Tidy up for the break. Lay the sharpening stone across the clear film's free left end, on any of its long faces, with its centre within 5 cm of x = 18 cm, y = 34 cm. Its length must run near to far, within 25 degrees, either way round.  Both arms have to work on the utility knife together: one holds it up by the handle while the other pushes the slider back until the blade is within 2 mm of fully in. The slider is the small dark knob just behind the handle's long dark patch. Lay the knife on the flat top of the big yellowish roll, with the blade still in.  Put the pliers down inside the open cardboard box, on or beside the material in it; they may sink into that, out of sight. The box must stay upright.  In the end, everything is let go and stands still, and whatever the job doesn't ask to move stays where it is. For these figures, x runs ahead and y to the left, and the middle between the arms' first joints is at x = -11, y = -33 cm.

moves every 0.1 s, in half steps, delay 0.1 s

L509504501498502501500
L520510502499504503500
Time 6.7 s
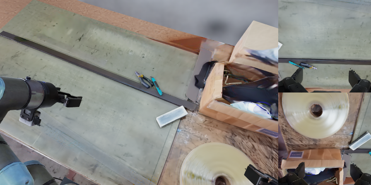C562 R591635257520587545409500541087 L438638323517588544409497540088

L547524508495510504500
L565532512494512506500
L596550516490518508500
L616556518489522510500
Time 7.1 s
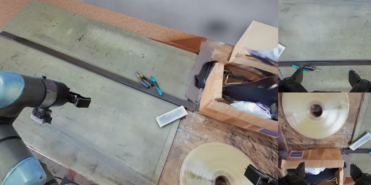C562 R591635257520587545409500541087 L449644324517591539412496547088

L634566523487526513500
L640570523485528513500
L644570522485528513500
L644570522485528511500
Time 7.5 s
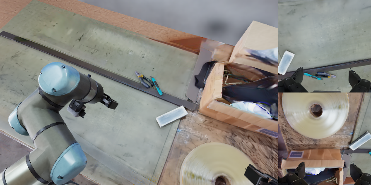C562 R591635257520587545409500541087 L473657328515595528421494561088

L643570524485528513500
L643572524485528513500
L645570523485530513500
L645570523485528511500
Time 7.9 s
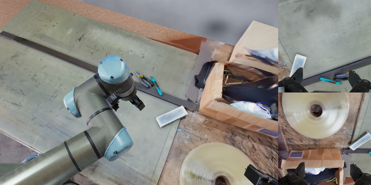C562 R591635257520587545409500541087 L503671333510598515436495577088

L645570523485528513500
L642572522485528513500
L639580519485530513500
L634586516484530514500
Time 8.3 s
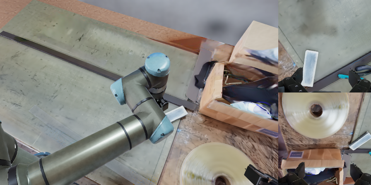C562 R591635257520587545409500541087 L525683337505600506449497586088

L616600508489522510500
L600608503494514506500
L568602494
L550588492
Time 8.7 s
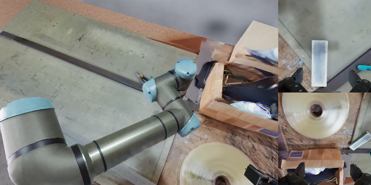C562 R591635257520587545409500541087 L545703337500600500459500591088

L525560492
L516544492
L505520496
L503510497
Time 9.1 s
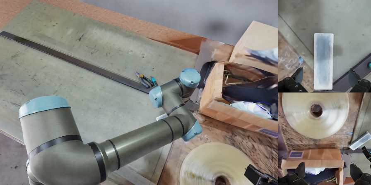C562 R591635257520587545409500541087 L548710336500600500459500591088

hold
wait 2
L500512500
L502522499
L500550500
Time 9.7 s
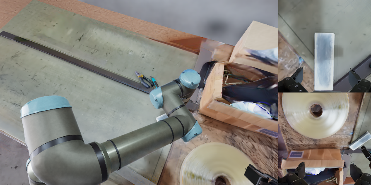C562 R591635257520587545409500541087 L548713336500600500459500591088

L500570500
L500580500
L500576500
L500568500
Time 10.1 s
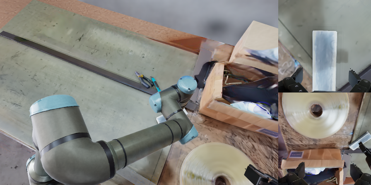C562 R591635257520587545409500541087 L548726336500600500459500591088

L499564498
L500548500
L499538498
L500518500
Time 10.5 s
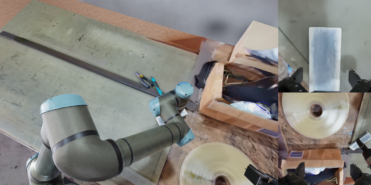C562 R591635257520587545409500541087 L548734336500600500459500591088

L497510499
L500500500498500501460
L500500500498500501460
L500500500500500500460
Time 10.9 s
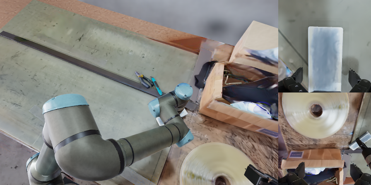C562 R591635257520587545409500541087 L548735336500600500459500591073

L501500502500500500460
L499500503500500500460
L498498501500500500460
L498498501500500500460
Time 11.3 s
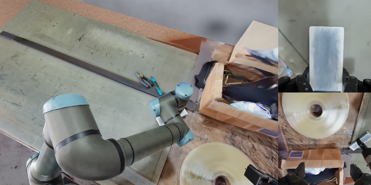C562 R591635257520587545409500541087 L548735336500600500459500591060

hold
L500486500
L501476502
L503444501
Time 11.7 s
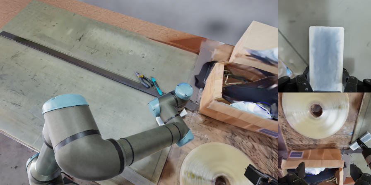C562 R591635257520587545409500541087 L547733336499600499459500591060

L503418501
L504400501
L503402501
L503424501
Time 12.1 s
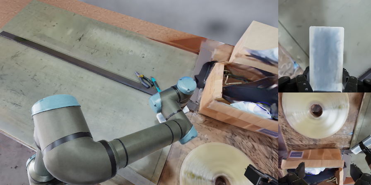C562 R591635257520587545409500541087 L548718336499600500459500591060

L503446501
L503474501
L503486501
L503494501
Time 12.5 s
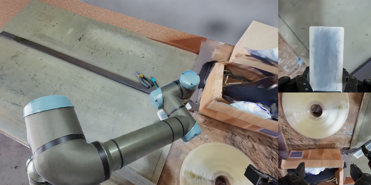C562 R591635257520587545409500541087 L548714336499600500459500591060

L503494501
L503494501
L502496499
L500496500
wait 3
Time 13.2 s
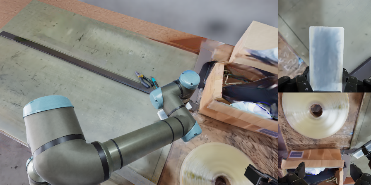C562 R591635257520587545409500541087 L548713336500600500459500591060

hold
R494504508 L489500499
R489508518498496501500 L477500501500498500490
R475520540497490499500 L446500501500494500490
R468528557495486497500 L424502500500490500490
R448540585493482498500 L386502498500486500490
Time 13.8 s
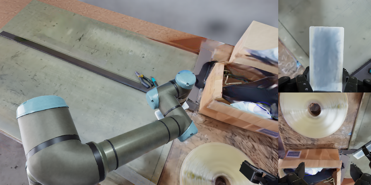C562 R587637263518588544407501536087 L540713336500600500456500590060

R439548602491480499500 L365500501500486500490
R428556619491474497500 L342500500500484500490
R425560624491474497500 L338500501500482500490
R423562629489472497470 L334502501500482500490
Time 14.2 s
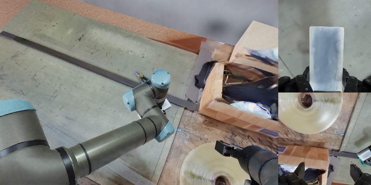C562 R573648287512590541402505519087 L509713337500600500446500584060

R423558629491472497470 L334500503500482500490
R425556628491472497471 L336502500500482500490
R425558628491472497486 L334502501500482500490
R425558628491474497500 L334502501500482500490
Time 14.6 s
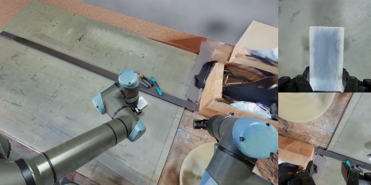C562 R559659310507593537400507501058 L479713337500600500437500578060

R423558629490472495500 L334500501500482500490
R423558629491472497500 L335500498500482500490
R423558629491472497500 L336502500500482500490
R425558628491472497500 L334502501500482500490
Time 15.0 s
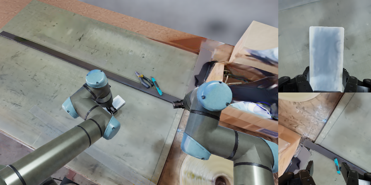C562 R547668331503594533401509486058 L453713337500600500429500571060

R423558629490472495500 L334502501500482500490
R424560626488472496500 L335502498500482500490
R422560627491472497500 L335502498498482501490
R424560626491472497500 L336502500498482501490
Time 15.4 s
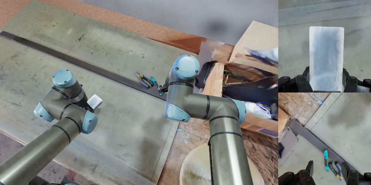C562 R531680357500596526407510466058 L418713337500600500421500561060

R424560626491472497500 L336502500498482501490
R422560627488472496500 L334502503500482500490
R424562626489474497500 L334502501500482500490
R425570624489472497500 L334502501500482500490
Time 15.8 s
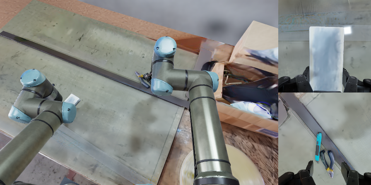C562 R519689377499598520413509451058 L392713337500600500415500553060

R428578619491470497500 L336502502500482500490
R437594601492476496500 L347510503500482500490
R446608583495486497500 L357520501500480500490
R463604554 L394548499500488500490
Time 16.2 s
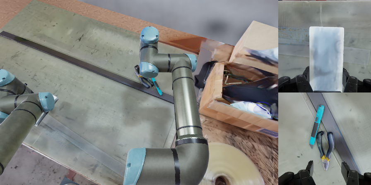C562 R507705397498599515421508439058 L363714337500600500409500542060

R474592536 L425570502
R489564516 L468580500
R493544511 L487576498
R497518503 L501558497
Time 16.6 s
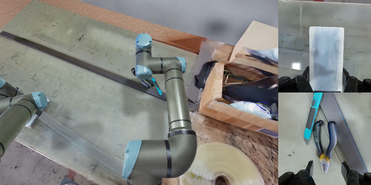C562 R504718402498599515422508438058 L354728338500600500409500540060

R498512501 L501546497
R499504498 L501532497
L501530497
L502520499
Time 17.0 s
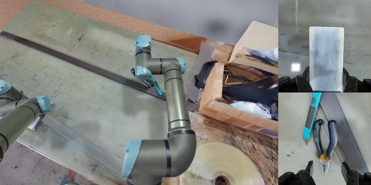C562 R504719402498599515422507438058 L354733338500600500409500540060

L501512497
L501504497
L501504497
hold
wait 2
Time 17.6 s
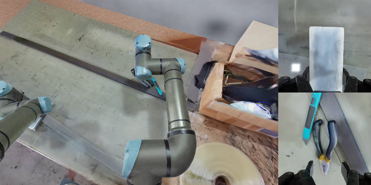C562 R504719402498599515422507438058 L354734337500600500409500540060

hold
hold
R501512504499500504500 L500500500500500500527
R504522507496500508500 L500500500500500500527
R508548510496500514500 L500498500500500500527
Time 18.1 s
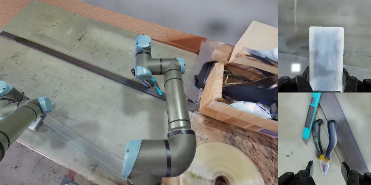C562 R504721402495599514422505438058 L354734337500600500409500540065

R510562511495500516500 L500498500500500500523
R509570508496500514500 L500498500500500500511
R506568504497500505500
R503552501 L500488500
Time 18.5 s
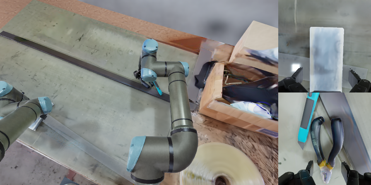C562 R505731404488599512421498438058 L354734337500600500409500540087

R502546499 L500478500
R500524500 L501450502
R500514500 L501428502
R500504500 L514394504
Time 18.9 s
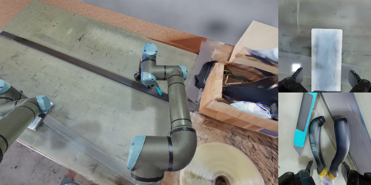C562 R505737404488599512421498438058 L354727337500600500409500541087

L527376504
R500500500500500500460 L562370509498500494500
R500500500500500500460 L588378511494500489500
R500500500500500500460 L621398515492500484500
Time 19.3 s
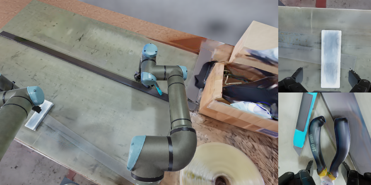C562 R505737404488599512421498438048 L366702338504600497409505540087

R500500500500500500460 L634414516493498485500
R500500500500500500460 L642428516494498483500
R500498500500500500460 L642428516495500485500
R500488500 L636432516495500485500
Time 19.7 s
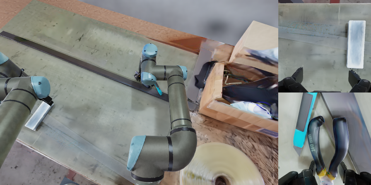C562 R505737404488599512421498438048 L392689341514599494410516540087

R500476500 L633434515494500487500
R500444500 L609446512494500487500
R501416502 L590456510496500489500
R499400503 L558472508497500492500
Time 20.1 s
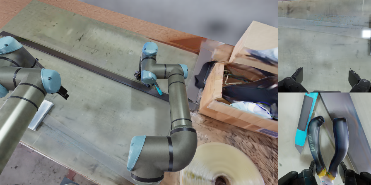C562 R505730403488599512421498438048 L409680343521597491411523539087

R499402503 L540482506
R501422502 L518490503
R501444502 L508496499
R500474500 L500500500
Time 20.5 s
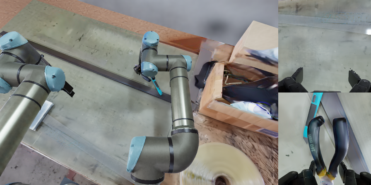C562 R505717403488599512421498438048 L415677344522597490411525539087

R500484500
R500494500
R501492502
R501494502
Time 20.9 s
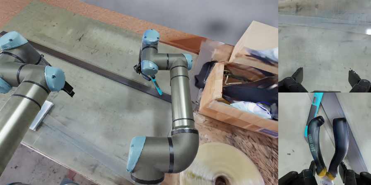C562 R505715404488599512421498438048 L415677344522597490411525539087

hold
hold
R509492497
R517486494
R541468484
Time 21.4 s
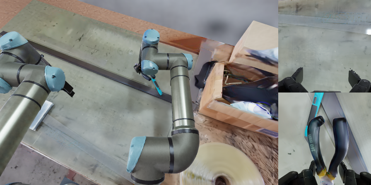C562 R507713403488599512421498438048 L414677344522597490411525539087

R558456479
R587436465
R602424460
R621412453
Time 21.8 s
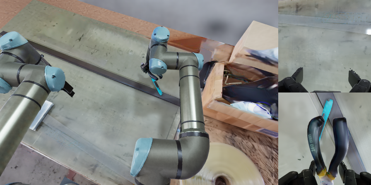C562 R520704398488599512421498438048 L414677344522597490411525539087

R625410452
R628408449
R626408449
R629412451
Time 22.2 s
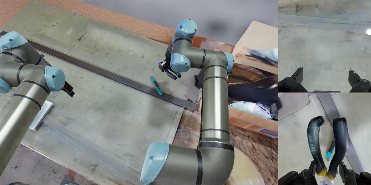C562 R546686388488599512421498438048 L414677344522597490411525539087

R633418449
R642430451500508500490
R647438453502514499490
R652456458503528497490
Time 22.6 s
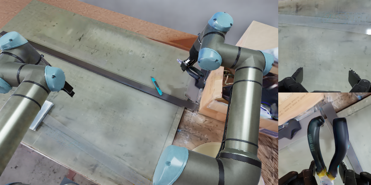C562 R569675380489599513419498442048 L414677344522597490411525539087

R657468458503534495490
R660484461502540493490
R662488461502540493490
R660494461502540493490
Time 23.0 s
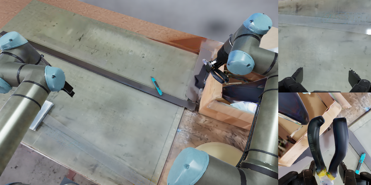C562 R597670373496599516408502461048 L414677344522597490411525539087

R660494461502540493490
R661496463502540493490
R663498465502540493490
R649518467502540493490
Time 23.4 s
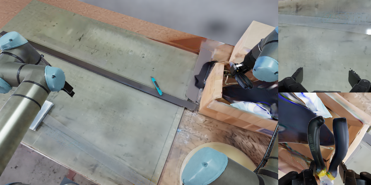C562 R627669366504598517401507486048 L414677344522597490411525539087

R635534470503536495490
R586574480501522497490
R553598489500510500490
R516602497
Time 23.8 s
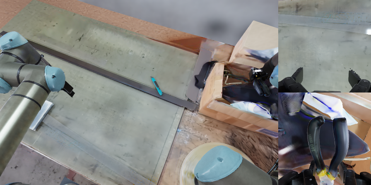C562 R645682362509598517400509502048 L414677344522597490411525539087

R509584497
R499568498
R500558500
R500544500
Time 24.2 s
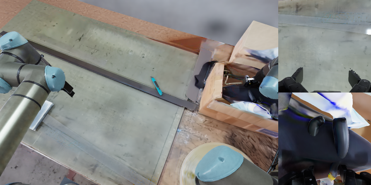C562 R646693362510598517400509503048 L414677344522597490411525539087

R500540500
R500524500
R502512499
R500504500
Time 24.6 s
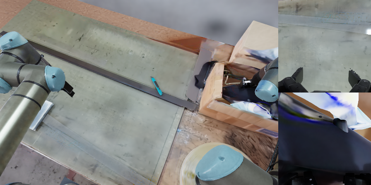C562 R646697362509598517400509503048 L414677344522597490411525539087

hold
hold
R500502500500498500520
R500502500500498500520
R500502500500500500520
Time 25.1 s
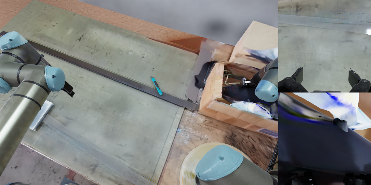C562 R646697362509598517400509502059 L414677344522597490411525539087

R502500499500500500515
hold
hold
R497490499
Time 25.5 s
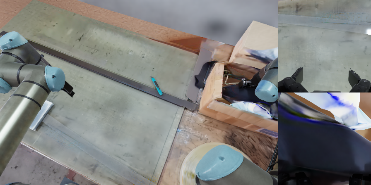C562 R646697361509598517400509502068 L414677344522597490411525539087

R495478497
R491446497
R486418496
R464388499
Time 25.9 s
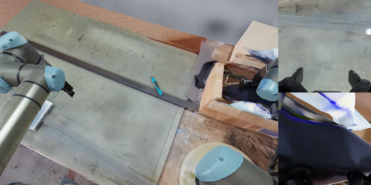C562 R645690361509598517400509502068 L414677344522597490411525539087

R446374501
R404386515
R377412524
R349456535
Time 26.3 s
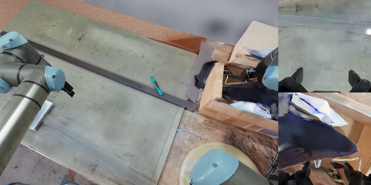C562 R630671363509598517400509502068 L414677344522597490411525539087

R344480537
R339496541
R341494540
R341502542
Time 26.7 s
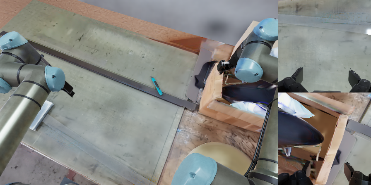C562 R601669370509598517400509502068 L414677344522597490411525539087

R344510544
R345526547498496501500
R349542548496490501500
R356558550492480503472
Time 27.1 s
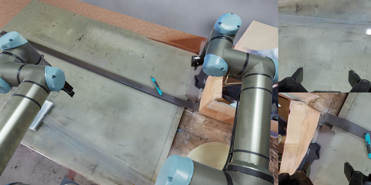C562 R573674379508598516400509499068 L414677344522597490411525539087

R361570551489474504472
R370582552487472504472
R372588551489472504487
R377596549489472504500
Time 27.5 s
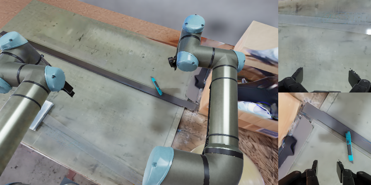C562 R548688388504599510402506483040 L414677344522597490411525539087

R379600549487470504500
R398610542489474504500
R413618535493480504500
R448610521496490501500
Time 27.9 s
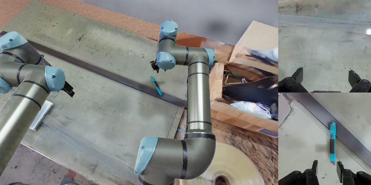C562 R529708396500600504406502467040 L414677344522597490411525539087

R471596514
R493566504
R496548499
R497520499
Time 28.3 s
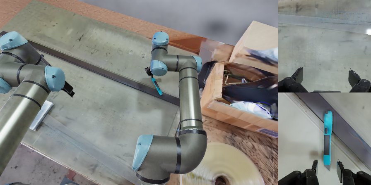C562 R526722397500600503406501465040 L414677344522597490411525539087

R497510499
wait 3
R500510500
R498518501
R498536501501502502500
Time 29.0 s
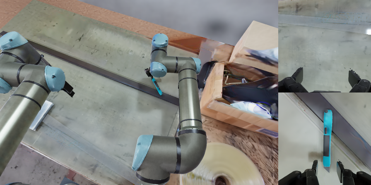C562 R525724397500600503406501465040 L414677344522597490411525539087

R497548499
R497558499
R502556499
R500544500
